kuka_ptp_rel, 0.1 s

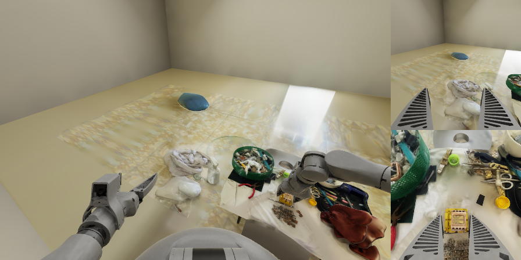R joints -11 -70 -66 -96 128 -23 -54, 497 -402 27, 28 -14 -95, -47 -88 -1, 62. L joints 107 0 -5 -162 -3 36 -3, 408 242 290, 93 -2 -36, -2 -100 0, 119. Base. Camera 38 26 737, 83 2 -56, 1 -100 -2

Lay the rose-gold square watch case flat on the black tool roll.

R: PTP_REL {A1 0.23, A2 -0.28, A3 0.03, A4 -0.55, A5 0.32, A6 0.00, A7 -0.55}
R: GRIP(63.4)
